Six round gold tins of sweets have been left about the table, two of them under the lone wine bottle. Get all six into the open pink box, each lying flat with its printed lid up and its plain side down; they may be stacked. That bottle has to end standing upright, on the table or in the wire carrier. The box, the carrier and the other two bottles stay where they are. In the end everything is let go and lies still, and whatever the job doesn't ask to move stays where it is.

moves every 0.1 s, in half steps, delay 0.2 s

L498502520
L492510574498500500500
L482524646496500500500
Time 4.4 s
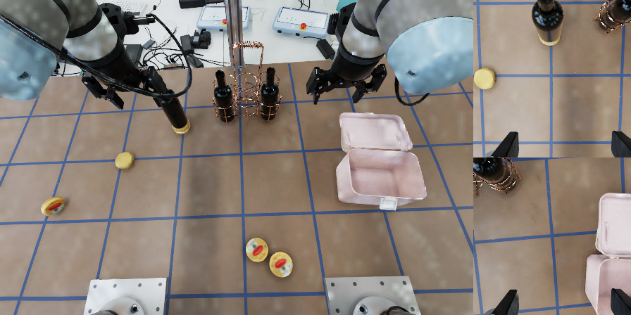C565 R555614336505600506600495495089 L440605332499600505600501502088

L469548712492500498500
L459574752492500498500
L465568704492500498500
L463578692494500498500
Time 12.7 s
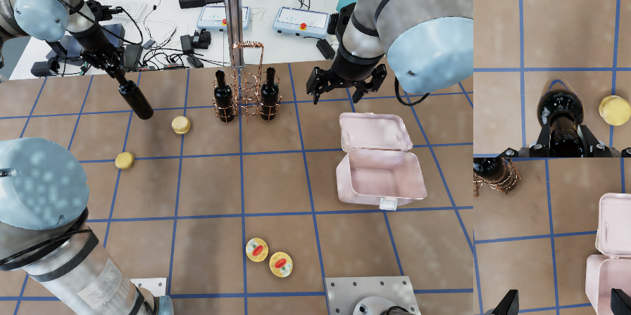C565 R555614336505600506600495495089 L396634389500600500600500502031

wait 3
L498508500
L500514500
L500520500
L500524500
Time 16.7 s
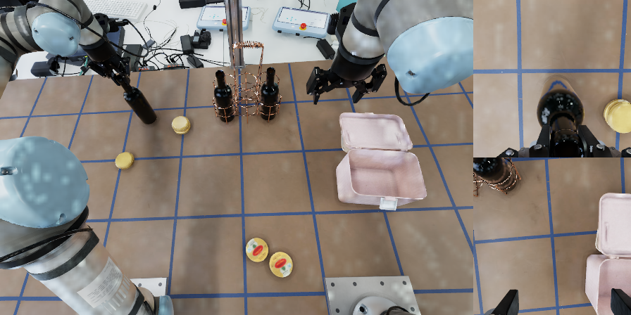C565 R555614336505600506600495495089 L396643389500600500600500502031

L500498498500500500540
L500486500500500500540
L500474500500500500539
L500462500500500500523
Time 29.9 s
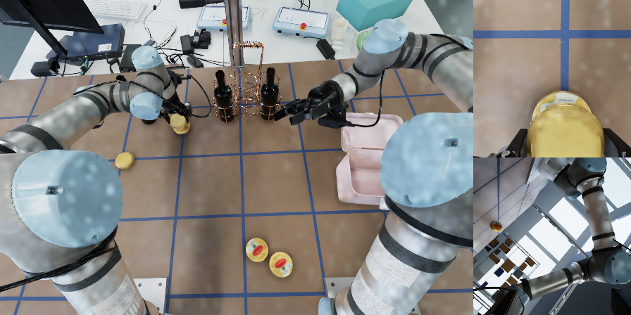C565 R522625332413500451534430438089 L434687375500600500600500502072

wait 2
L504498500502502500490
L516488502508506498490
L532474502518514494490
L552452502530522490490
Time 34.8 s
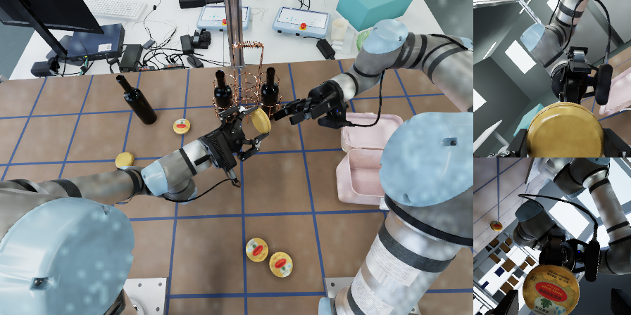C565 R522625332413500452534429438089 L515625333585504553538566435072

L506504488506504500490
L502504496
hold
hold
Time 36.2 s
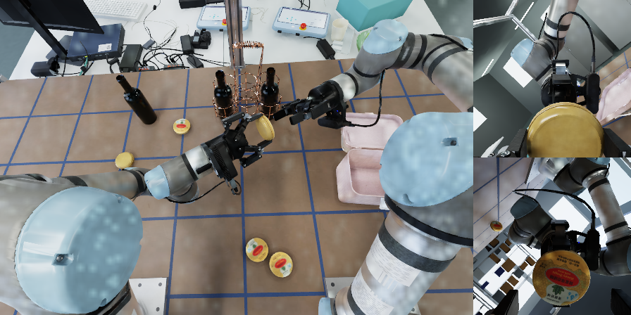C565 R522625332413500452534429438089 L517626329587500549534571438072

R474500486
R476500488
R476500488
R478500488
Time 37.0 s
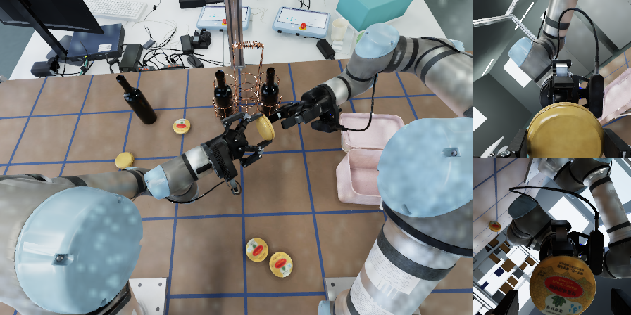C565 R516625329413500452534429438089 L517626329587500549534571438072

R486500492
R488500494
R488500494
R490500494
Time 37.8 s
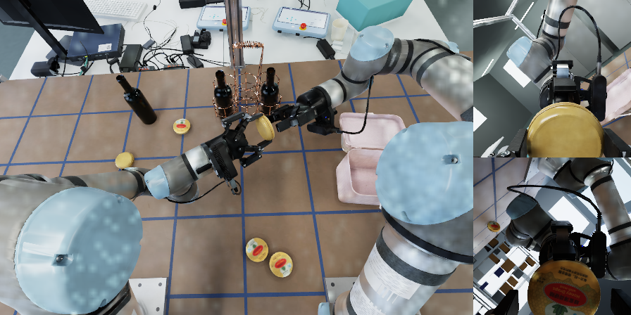C565 R513625327413500452534429438089 L517625329587500549534571438072

R492500496
R492500496
R492500496
R492500496
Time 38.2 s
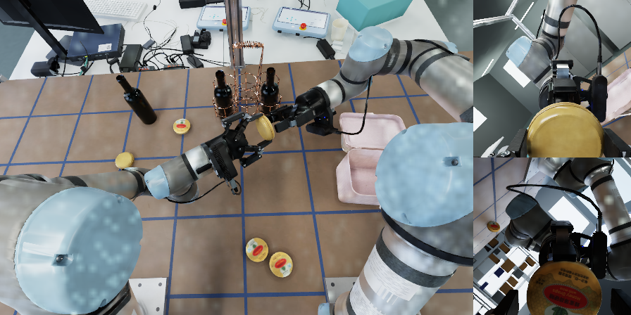C565 R512625326413500452534429438089 L517625329587500549534571438072

R492500496
R492500496
R494500496
R496500498500500500460
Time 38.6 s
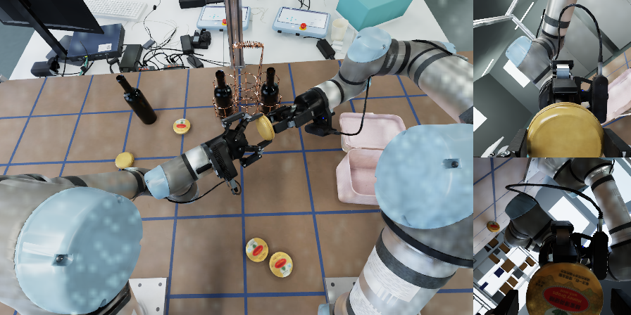C565 R511625326413500452534429438089 L517625329587500549534571438072

R498500498500500500460
R498500498500500500460
hold
R498500500500500500460
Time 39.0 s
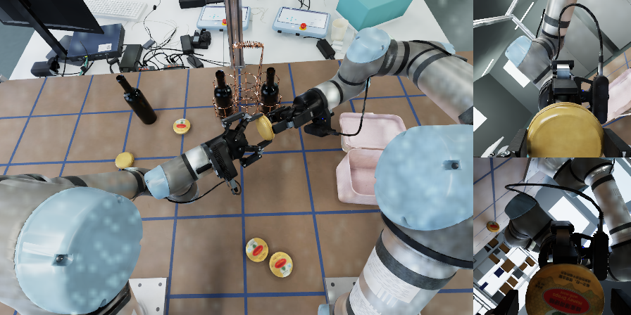C565 R511625326413500452534429438089 L517625329587500549534571438072

R500500500500500500460
R500500500500500500460
R500500500500500500460
hold
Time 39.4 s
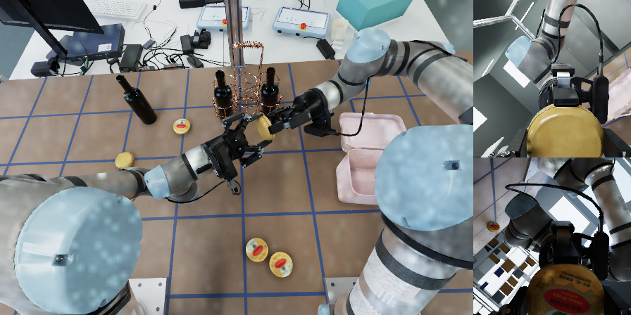C565 R511625326412500452534429438072 L517625329587500549534571438072

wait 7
L500500500500500500517
L500500500500500500517
L500500500500500500517
L500500500500500500517
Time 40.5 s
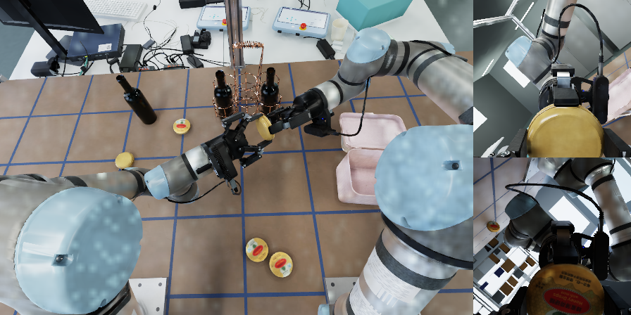C565 R511625326412500452534429438072 L517625329587500549534571438072

L500500500500500500517
hold
hold
hold
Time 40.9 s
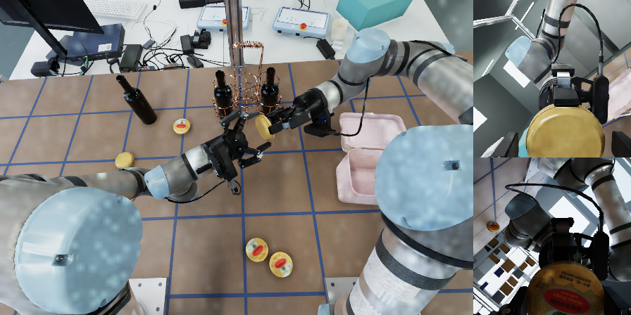C565 R511625326412500452534429438072 L517625329587500549534571438088

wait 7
R506498504 L494498496
R512496506 L488498492
R518496510 L482496490
R520496512 L478496488
R522498512 L478496488
R520498512 L480496490
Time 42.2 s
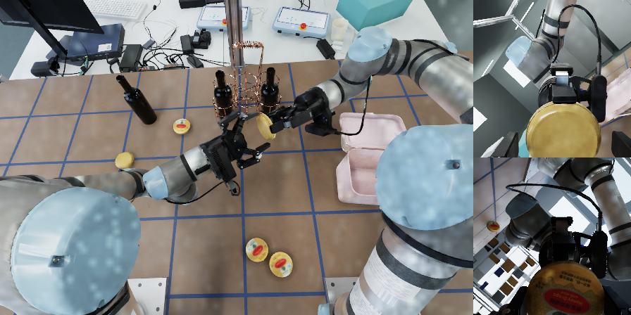C565 R512625326412500452534429438072 L516625328587500549534571438088

R518500510 L484496492
R520492512 L480490490
R524486514 L476484488
R528480516 L472476484
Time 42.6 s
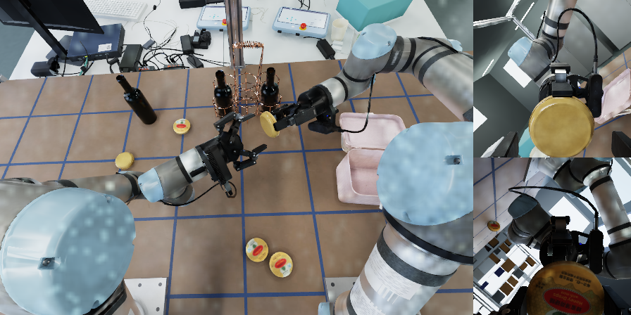C565 R514624327412500452534429438072 L513625327587500549534571438088

R526480514 L474478486
R520486512 L480482490
R514492508 L486490494
R508496504 L492494496
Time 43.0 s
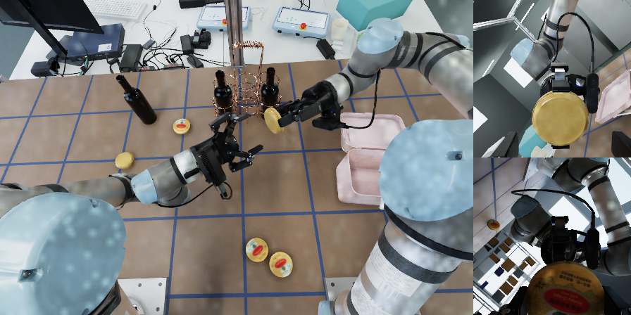C565 R517622329412500452534429438072 L510622325587500549534571438088

R504500502 L496498498
hold
hold
hold
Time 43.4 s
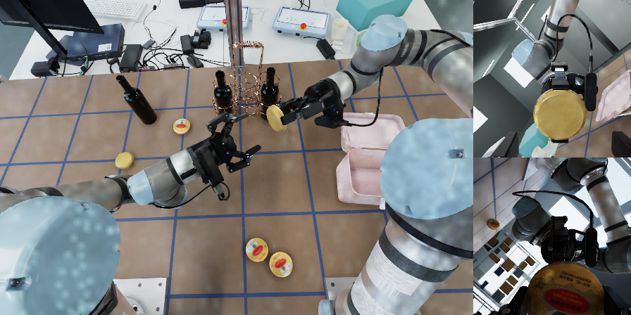C565 R518621330412500452534429438072 L509621325587500549534571438088

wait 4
R502500498502498500490
R512504494508498500490
R526510484518496500490
R544520474528492498490
R562528462540490496490
R580540454552486494490
R598552448562482490490
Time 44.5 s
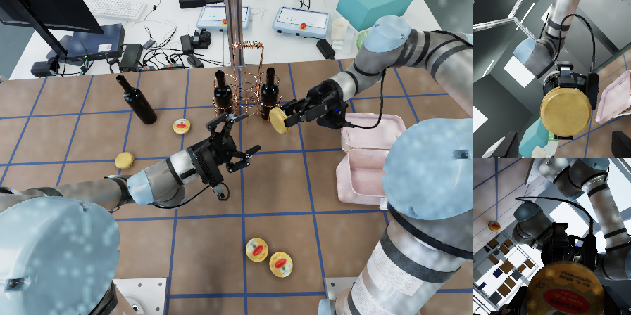C565 R521623328413503450535433435072 L509621325587500549534571438088

R614566444572480486490
R630578444578478482490
R644590446584474476490
R656598450588474468490
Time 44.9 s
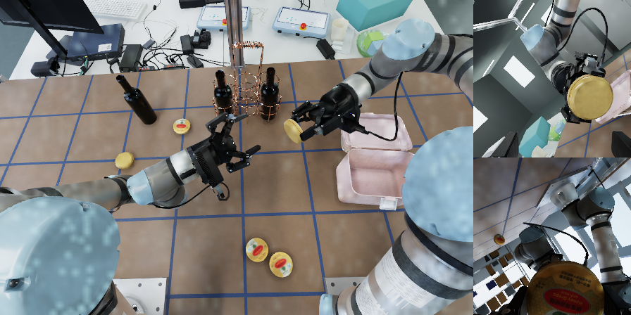C565 R532629322417519447538450423072 L509621325587500549534571438088

R670604457588472462490
R680604465588472454490
R690602471586472448490
R698594479582474442490
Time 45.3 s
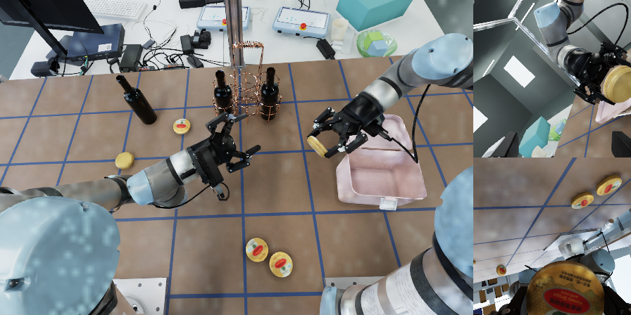C565 R550640316427547450543475413072 L509621325587500549534571438088

R704584483576476436490
R706570487570478434490
R702554489564482432490
R696538487558486432490
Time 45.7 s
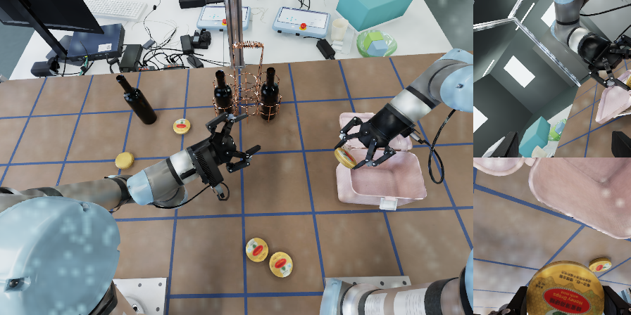C565 R574652313446576465550495413072 L509621325587500549534571438088

R684524487550488434490
R670512483544492436490
R650502482536494442490
R628494480530498450490
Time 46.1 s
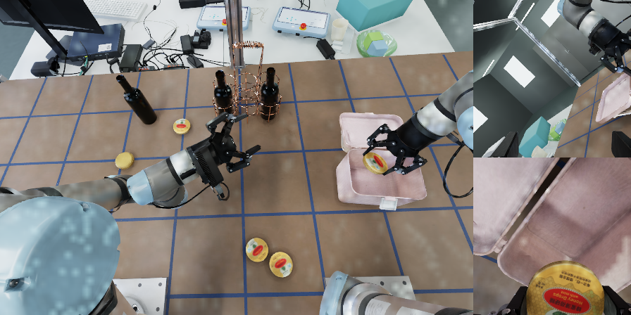C565 R595658312469593482555502416072 L509621325587500549534571438088

R602490482522498460490
R572490486516500470490
R546492490510500482490
R526496494506500488490
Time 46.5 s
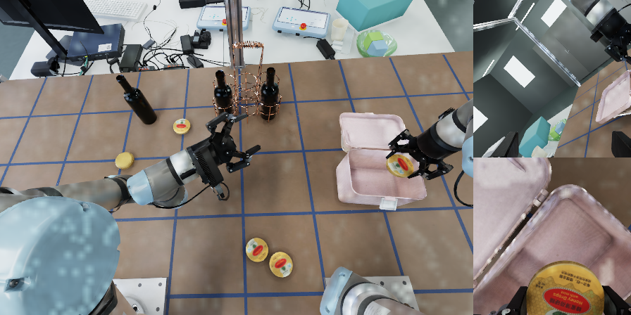C565 R613658310492600496557501418072 L509621325587500549534571438088

R512498496504500494490
R506498498
hold
hold
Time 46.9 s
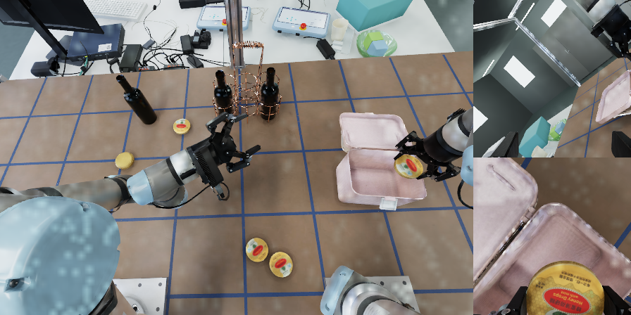C565 R618657309499600500557500418072 L509621325587500549534571438088

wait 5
R500514498
R500526498
R500536498
R500540498
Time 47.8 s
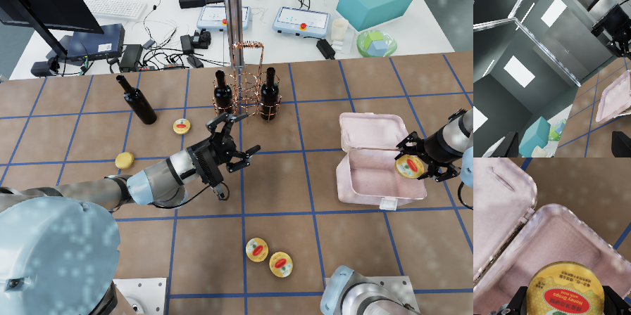C565 R618657309500600500557500418072 L509621325587500549534571438088

R500542496
R500546496
R502548496
R502550496
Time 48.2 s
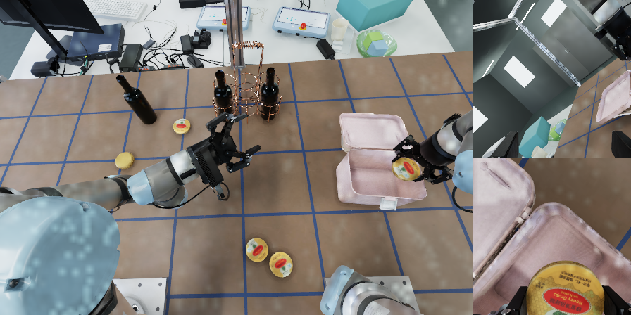C565 R618662309500600501557500418072 L509621325587500549534571438088

R502542498
R500542498498502500490
R500542498
R500546498
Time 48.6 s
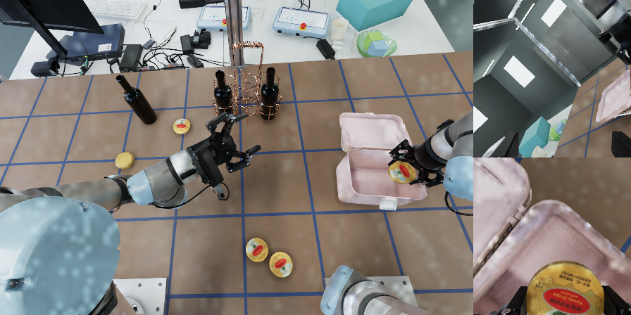C565 R619667308500600501557500418072 L509621325587500549534571438088

R500548498
R500540498
R500542498
R500542498
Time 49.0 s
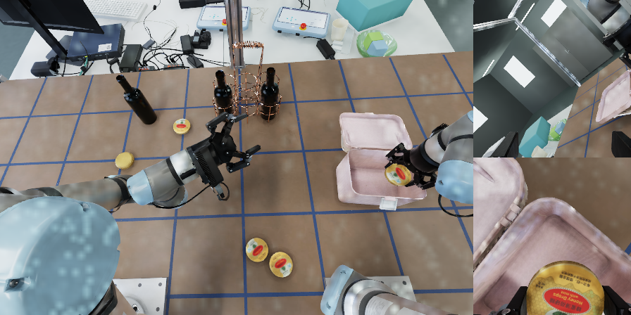C565 R619672308500600500557500418072 L509621325587500549534571438088

R500546500
R500548500
R500542500
R498542500
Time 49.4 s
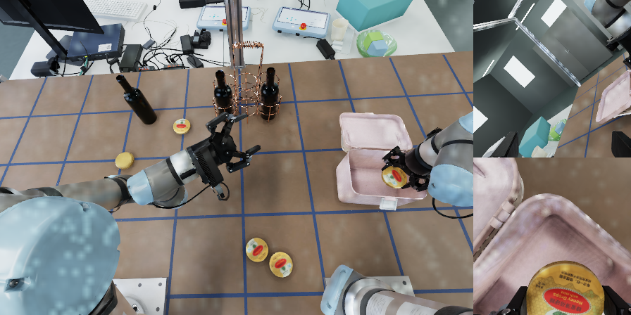C565 R619677308500600500557500418072 L509621325587500549534571438088

R498542500
R498542500
R498542500
R500540498
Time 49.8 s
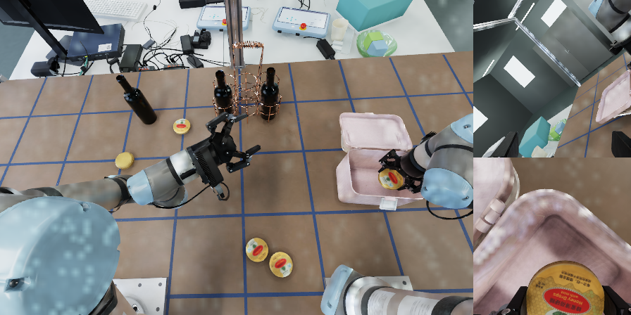C565 R619682308500600500557500418072 L509621325587500549534571438088

R500532498
R500530498
R500528500
R500526500
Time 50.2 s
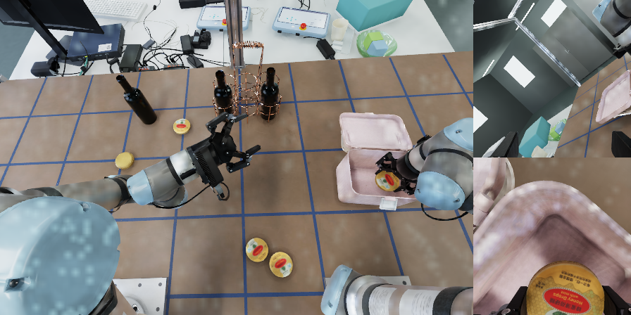C565 R619687308500600500557500418072 L509621325587500549534571438088

R500526500
R500524500
R500522500
R500522500
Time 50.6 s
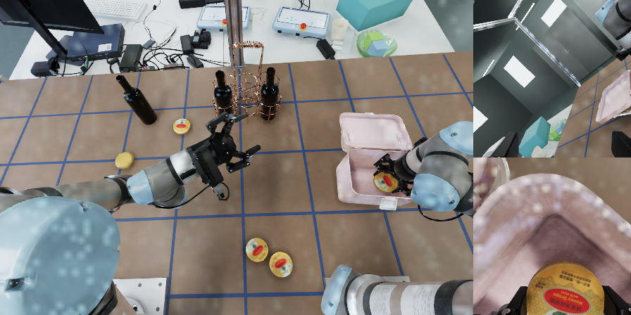C565 R619689308500600500557500418072 L509621325587500549534571438088

R500520500
R500518500
R498516500
R498514498
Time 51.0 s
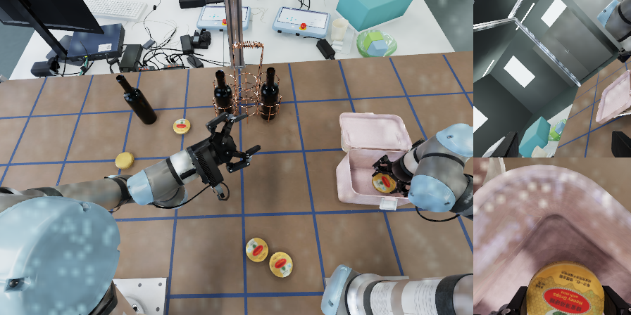C565 R619692308500600500557500418072 L509621325587500549534571438088

R498512498
R498512498
R500512500
R500510500
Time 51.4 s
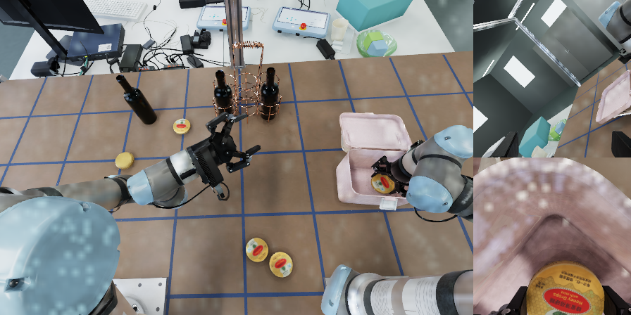C565 R619694308500600500557500418072 L509621325587500549534571438088

R500510500
R500510500
R500510500
R500508500
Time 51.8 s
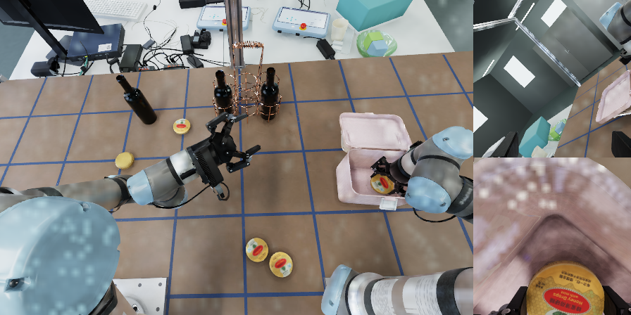C565 R619695308500600500557500418072 L509621325587500549534571438088

R500508500
R500510500
R498510500
R498510500
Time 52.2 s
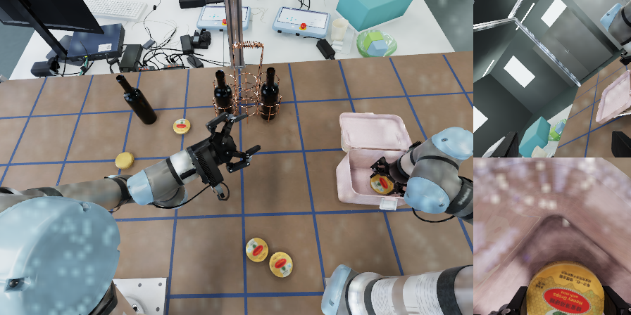C565 R619695308500600500557500418072 L509621325587500549534571438088

R498508498
R498506498
R500504498
hold
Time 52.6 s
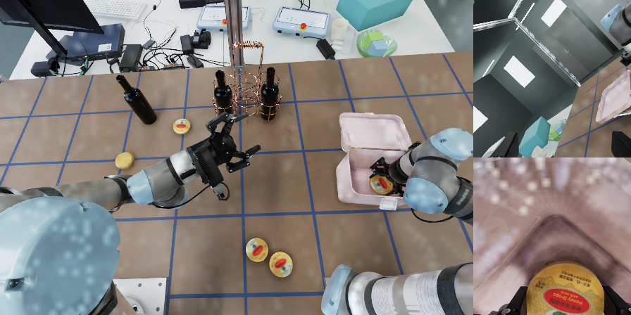C565 R619696308500600500557500418072 L509621325587500549534571438088

hold
R500502500500500500514
R500502500500500500510
R500502500500500500510
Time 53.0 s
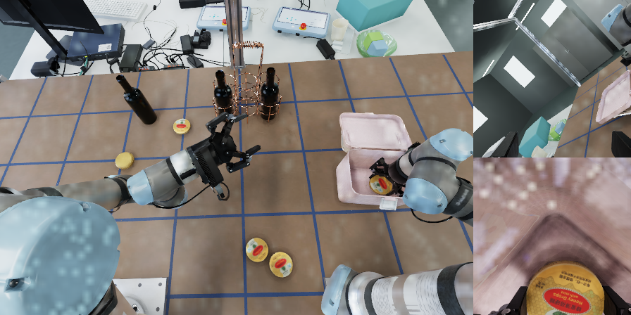C565 R619697308500600500557500418072 L509621325587500549534571438088

R500500500500500500510
R500500500500500500510
hold
hold
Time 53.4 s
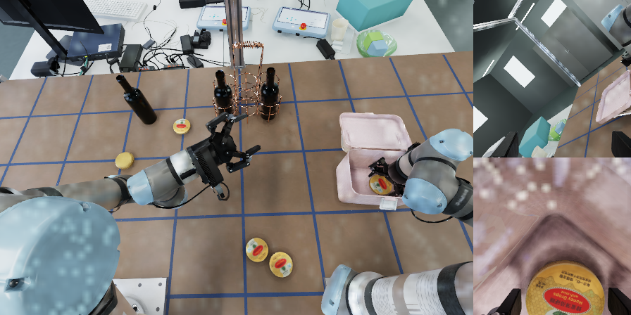C565 R619697308500600500557500418083 L509621325587500549534571438088

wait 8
R500488500
R500476500
R500464502
R502458502
R502454504
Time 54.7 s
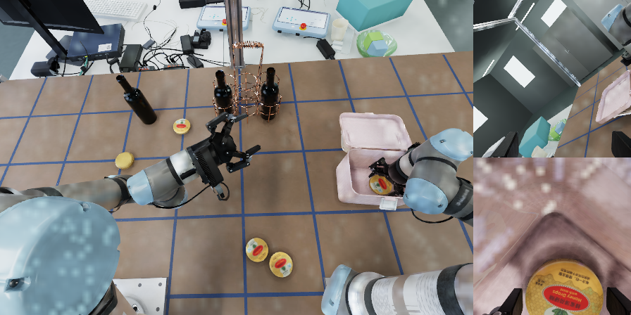C565 R618696307500600499557499418082 L509621325587500549534571438088

R502452502
R502452502
R500450502
R500456502
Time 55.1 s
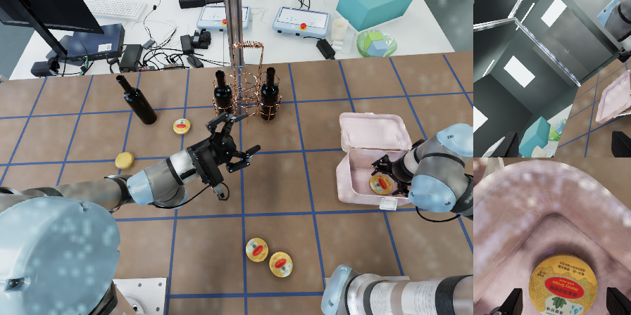C565 R618691307500600499557499418082 L509621325587500549534571438088

R500456502
R502456502
R502454502
R502450502
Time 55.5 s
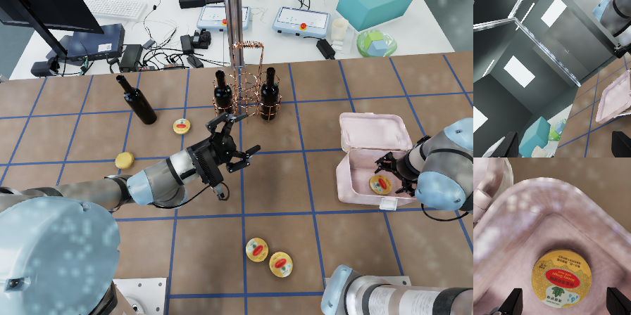C565 R618686307500600499557500418082 L509621325587500549534571438088

R502456502
R502456502502500500506
R500456502502500500506
R500454504502500500506
